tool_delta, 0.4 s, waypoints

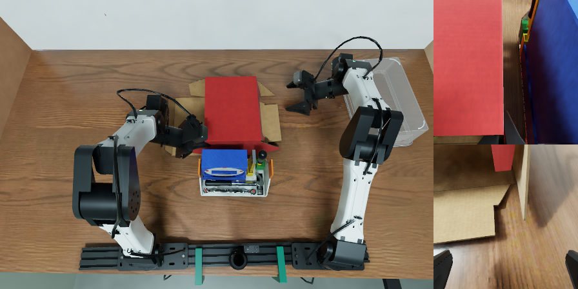R 245 772 485, -82 56 12, 14 -1 99, 92. L -44 726 289, 85 53 -1, 1 -3 -100, 2. Camera 820, -2 93 37, 100 2 0

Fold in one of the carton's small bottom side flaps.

R521485546502499501499 L493501501500496500498
